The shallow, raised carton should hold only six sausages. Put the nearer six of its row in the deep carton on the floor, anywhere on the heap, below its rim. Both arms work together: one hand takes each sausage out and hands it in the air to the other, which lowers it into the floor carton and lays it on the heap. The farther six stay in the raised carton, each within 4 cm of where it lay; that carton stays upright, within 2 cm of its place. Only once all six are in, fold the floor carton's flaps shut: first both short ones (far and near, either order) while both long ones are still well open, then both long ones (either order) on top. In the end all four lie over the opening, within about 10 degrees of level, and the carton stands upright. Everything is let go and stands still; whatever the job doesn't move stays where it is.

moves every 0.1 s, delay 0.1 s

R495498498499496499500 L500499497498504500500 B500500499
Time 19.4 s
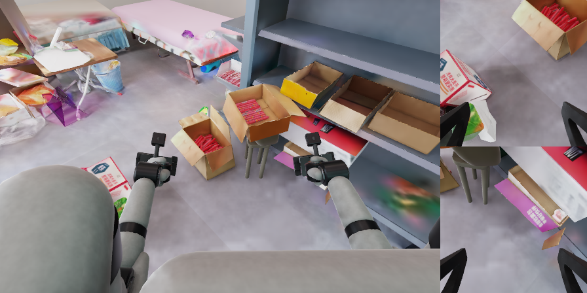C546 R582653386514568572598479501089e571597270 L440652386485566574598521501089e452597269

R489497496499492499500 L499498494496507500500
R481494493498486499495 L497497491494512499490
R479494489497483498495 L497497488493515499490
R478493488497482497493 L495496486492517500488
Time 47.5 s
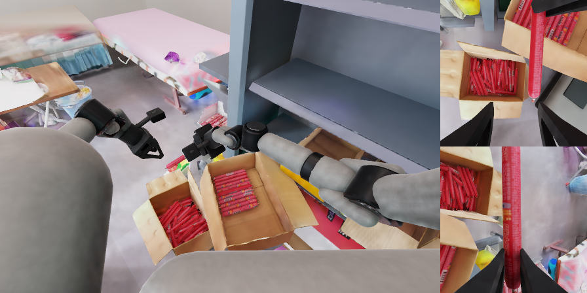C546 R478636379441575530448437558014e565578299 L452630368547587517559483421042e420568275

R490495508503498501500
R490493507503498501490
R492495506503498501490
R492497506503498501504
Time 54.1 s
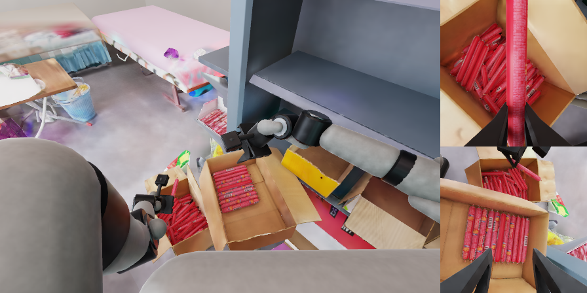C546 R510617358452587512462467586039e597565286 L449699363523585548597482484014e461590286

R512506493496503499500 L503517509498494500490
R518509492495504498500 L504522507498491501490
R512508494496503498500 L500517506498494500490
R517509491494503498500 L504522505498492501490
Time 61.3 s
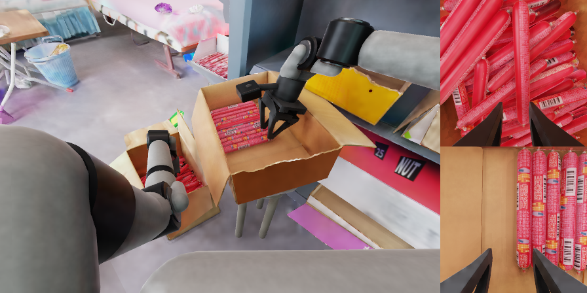C547 R528591349474596486474508596039e602531291 L452672374499597522598496518025e473588294

L506498491e506512490
L504503493e503506495
L502504495
L502503497
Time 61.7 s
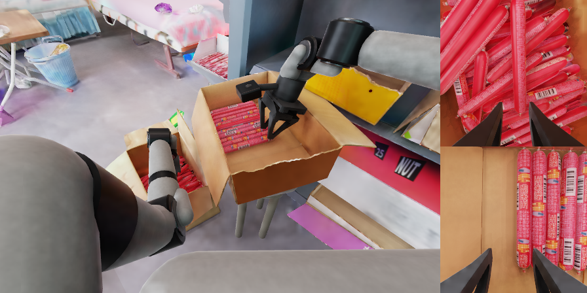C547 R528591349474596486474508596039e602531291 L453670372500597522598496519025e474592291

L502503497
L502504497
L502505497
L501504498
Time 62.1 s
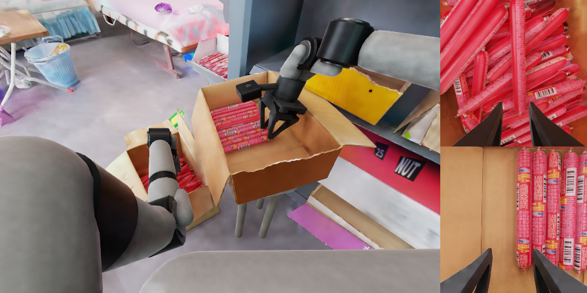C547 R528591349474596486474508596039e602531291 L453670372500597522598496519025e474592291

L501503498
L501502499
L501502499
hold
hold
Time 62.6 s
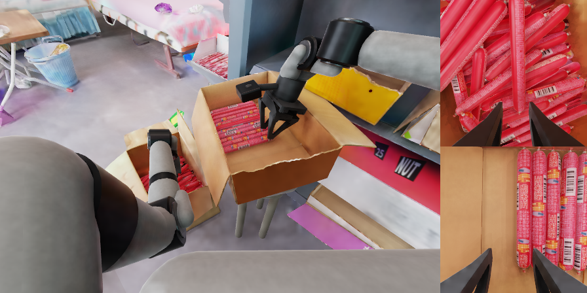C547 R528591349474596486474508596039e602531291 L453670371500598522598496519025e475592290

hold
R499504499
R498507499499501500500
R498507499
R499508500
R500508500
R500508500
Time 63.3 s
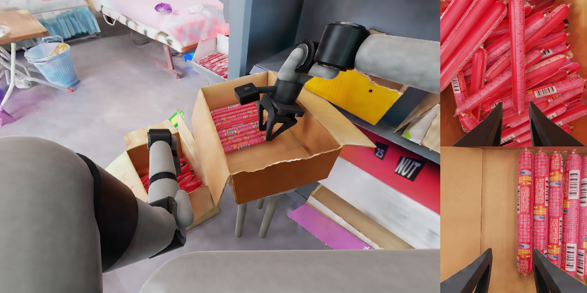C547 R527593348474595485474508596039e601532292 L453670371500598522598496519025e475592290

R499508499
R499509500
R499507499
R500507499e498499501
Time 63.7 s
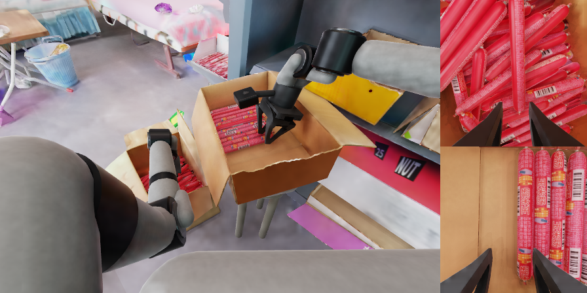C547 R527595348474595485474508596039e601533292 L453670371500598522598496519025e475592290

R501507500e498499501
R501507500
R500500500
R500500500
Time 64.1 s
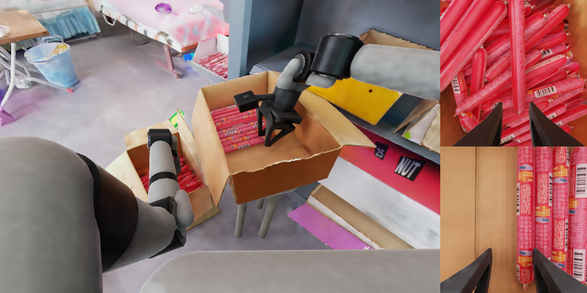C547 R527597348475596485475508596039e601533292 L453670371500598522598496519025e475592290

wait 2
R500502497
R501504494
R502504490
R503503487
R504503486
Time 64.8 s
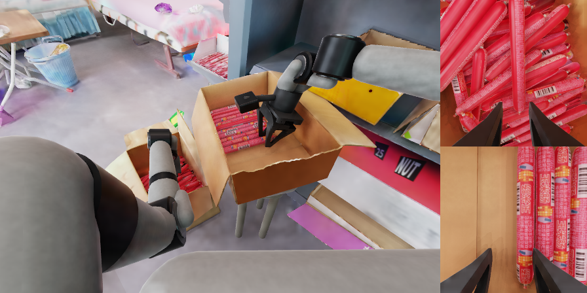C547 R528597347474596486475507596039e602533291 L453670371500598522598496519025e475592290

R504503486
R503499491
R501495495
R500495501
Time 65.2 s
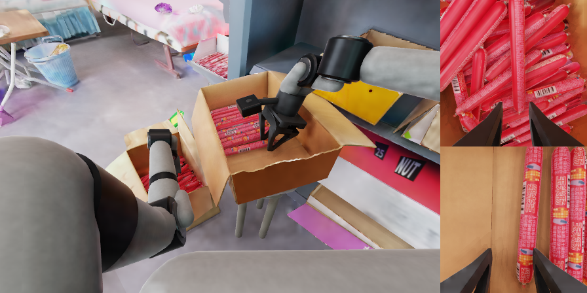C547 R528597344474595486474507596039e603532289 L453670371500598522598496519025e475592290

R499495504
R498499507
R498502509
R499503506
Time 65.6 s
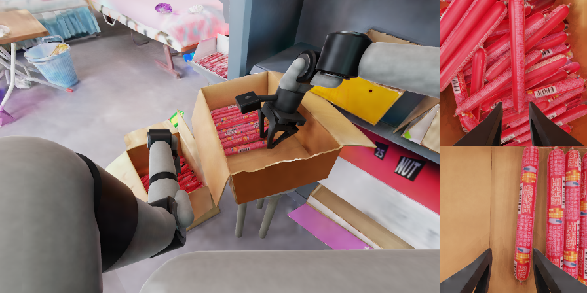C547 R528596345474595485475508596039e603531290 L453670371500598522598496519025e475592290

R500504503
R500506500
R500508500
R501509500
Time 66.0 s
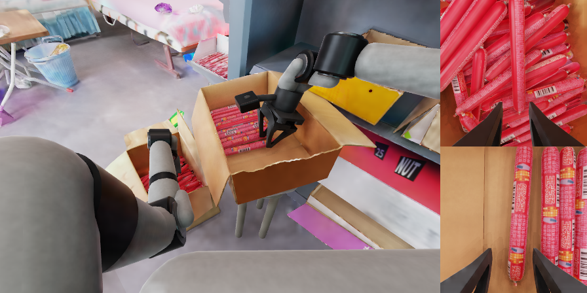C547 R528596346474595485475509596039e602532291 L453670371500598522598496519025e475592290

R501509500
R501507499
R501504500
R501503501
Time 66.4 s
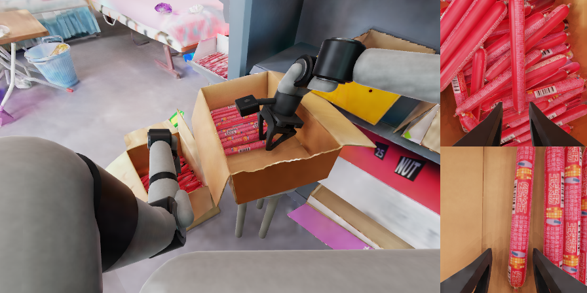C547 R528598346474595484475509596039e602533291 L453670371500598522598496519025e475592290

R500502501
R501502501
R500502500
R500502500
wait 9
R501503500
R501506500
R500505500500500500469 L500489500503500499500
R500503500500500500469 L500477500506500499500
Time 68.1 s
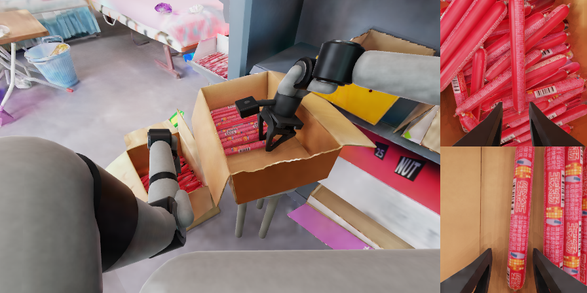C547 R528600346474595485475509596033e602534291 L454669371501597523598495519025e474593289

R502494501500500500481 L499470499508501499500
R503486501500500500494 L496472494507501499500
R502482500500500500494 L497473494507501499500
R502467502504500504494 L497463493509505497500
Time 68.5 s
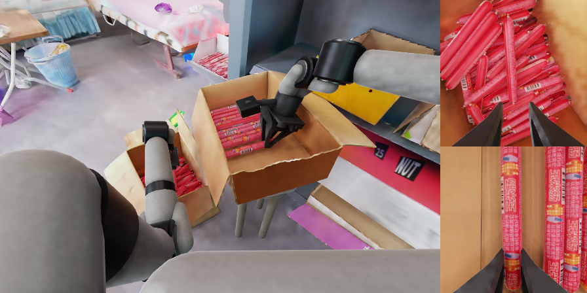C547 R529598346475596485475508597015e603533290 L454655372502594533598492517025e473599282

R500456500507498509490 L498453491510509496500
R500448502510498511490 L492452487509512496500
R500448503511498512490 L491457483508515496500
R487458508512496511490 L488454480507518496500e424484476
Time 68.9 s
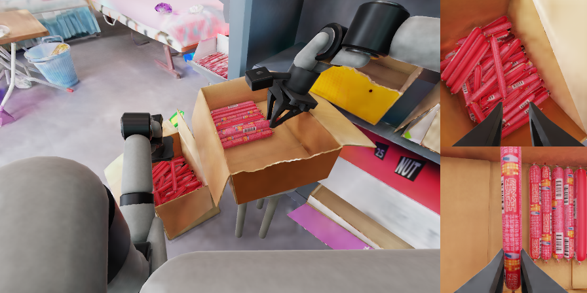C547 R529580347463593494474496596014e607527285 L457638370515588545598482502025e460601274

R477467515514494509490 L480447480508518498500e427477478
R468484516512492506490 L484458487505515500500
R465495517511492504490 L491466493503513499500
R466500517510493503504 L496467496503513499500
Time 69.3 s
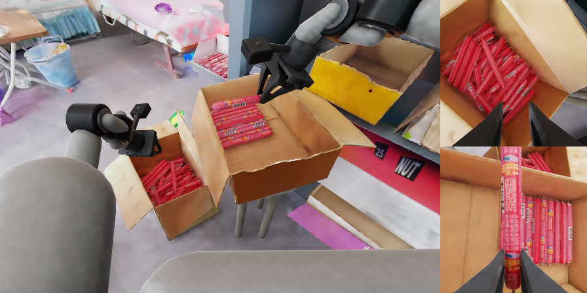C547 R520569353453588507467476591014e607526285 L453621362530584545595478478025e436593266

R467502518509493502500 L493463499504512500505
R466501518509493502500 L494461501504513500505
R466500518509493502500 L495461502503513501500
R466501517509493502500 L495460504502513502500e467447506
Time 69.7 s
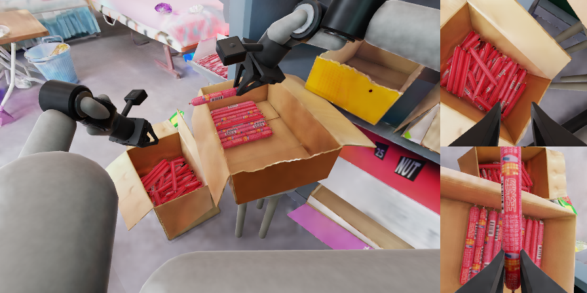C547 R508569361450586515461463584014e600531293 L452608360540582541589476461029e424581266

R466502518510493502500 L496459506502513502500e470440507
R466502517510493502500 L494460506501512503500
R466501517509493502500 L493459507501511504507
R466501517509493502500 L496458508501512504507
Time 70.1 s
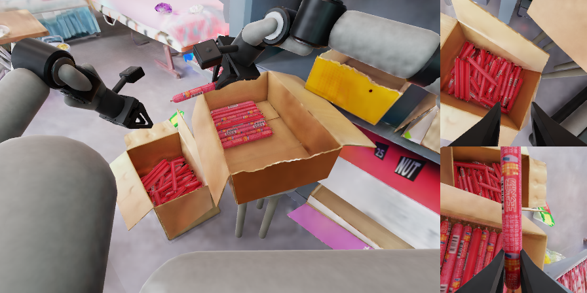C547 R495570368447582522455451574014e592536300 L452594361546582533580477445030e414560269

R466501517509493502500 L494458511501512505505
R467502515509493501500 L494457511502511505505
R471501514508494501500 L495459511503509504505
R475500511506495501490 L496466509502508503500
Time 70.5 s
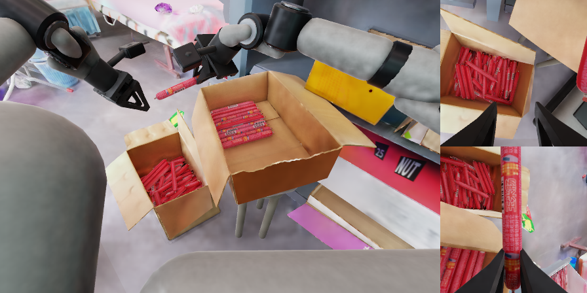C547 R483570375444578528450441563014e583539305 L452580363547585523571479432038e413541272

R481500509505496501504 L497475507501507502500
R486500506503497501500e489509504 L499481506502505501500
R489500505503498501500e491508504 L501483506502504501500
R490500504502498501500 L501488504501504501500
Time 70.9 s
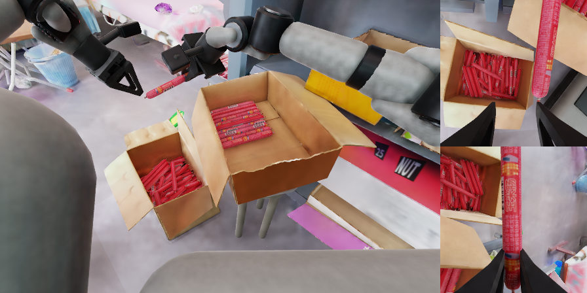C547 R477570379442575530447437557014e577541307 L451572364546586520566481427039e414533274

R491500503502498501500 L501488504501504500500
R492500504 L501488504502503500500
R492500504502498501500 L501489504501503501500
R493499504502498500500 L501491504501503501500
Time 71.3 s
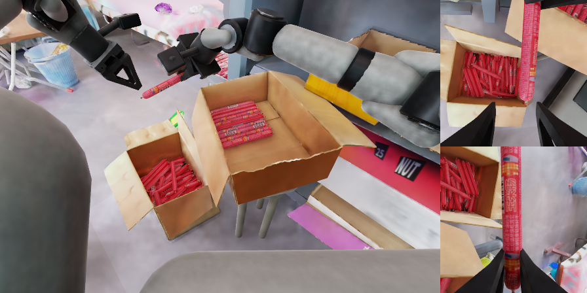C547 R474571380441574531447435554014e574542308 L451568365547587517563481424039e415530275

R492498504502498501500 L501489504501503500500
R495498503 L501492503
R497498502 L500496503
L501498502
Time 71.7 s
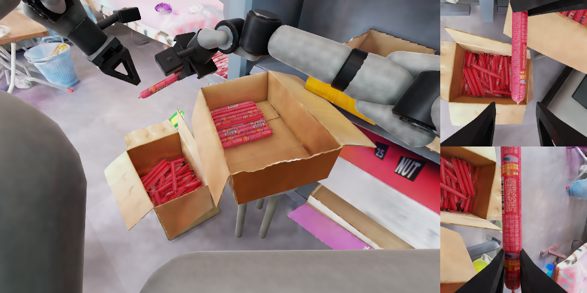C547 R472571381440574531446434552014e573543309 L451566365547587516561481423039e416528275

L501499502
L501498502
L501498502
L500499502
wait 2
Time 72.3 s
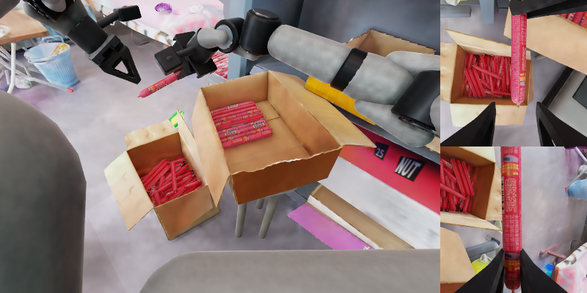C547 R472570381440573531446434552014e572543309 L451565366547587516561482422039e416528276

hold
L506506502501501501500
L512511504
L517519505
L519523505
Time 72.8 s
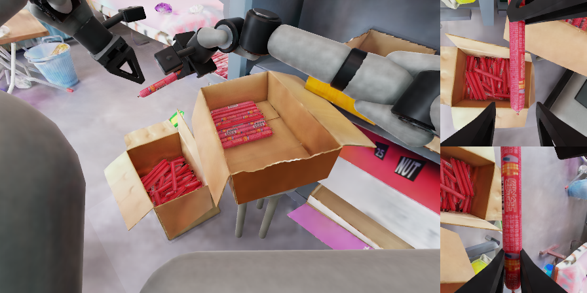C547 R472570381440573531446434552014e572543309 L454566367547587517559484421039e416529277

L514526503499500500496
L511524502
L504515501500499500470
L502508500500499500473
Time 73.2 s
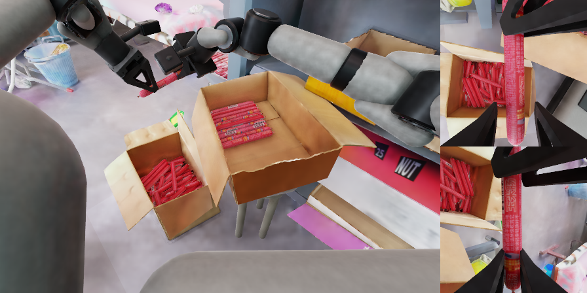C547 R472570381440573531446434552014e572543309 L459573369547587517559484421029e418534280

L500504499500499500485
R500501500500500500490 L500503499499499500494
L500503499499499500494
L500503499499499500494
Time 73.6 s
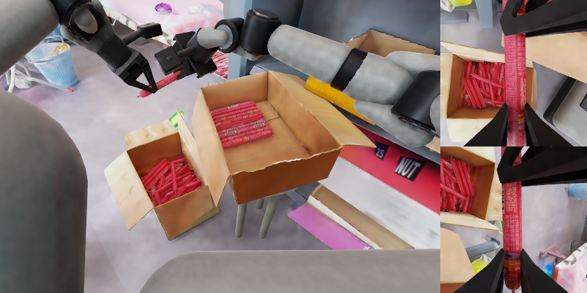C547 R472570381439573531446434552014e572543309 L459574369546587517559484421015e418535280

R501501500500500500517 L500502499
R500501500500500500517 L500502499
R500501500500500500515 L500502500
hold
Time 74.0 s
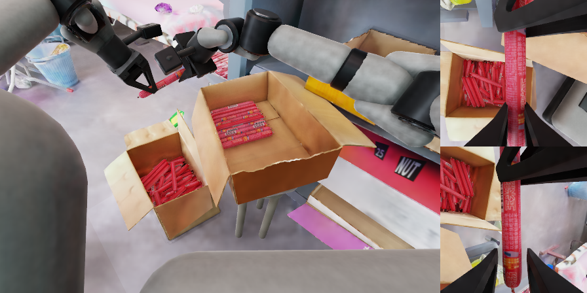C547 R472570381439573531446433552029e572543309 L459575369546587517560484421014e418535280

R501502499
hold
hold
R507492496500500500510
R515483492500500500510
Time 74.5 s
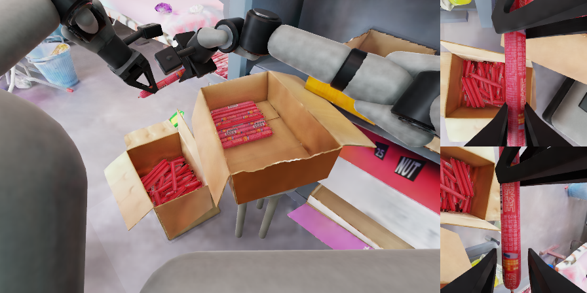C547 R472570381439573531446433552032e573542309 L459575369546587517559484421014e418535280

R526481487497503499506 L498508498501497499490
R533486486494506498500 L497515496501495499490
R534492485493506497500 L496520493500494498490
R535499486491507497500 L491525492500490498490
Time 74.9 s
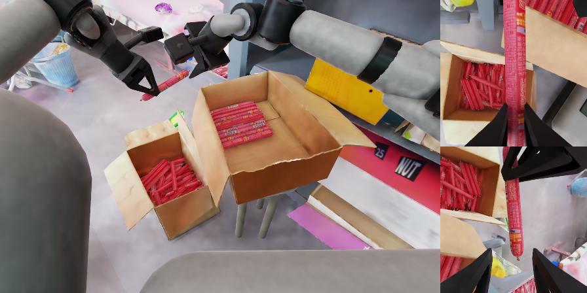C547 R481564376441575530448436557039e581539306 L460577369547586520562484423014e417539279

R535502484488508497500 L490529491501487497490
R532505485489508497500 L491532489499488497504
R532504485489508497500 L492538487498488497500
R533504482488508498500 L493536489500487497490e498538484
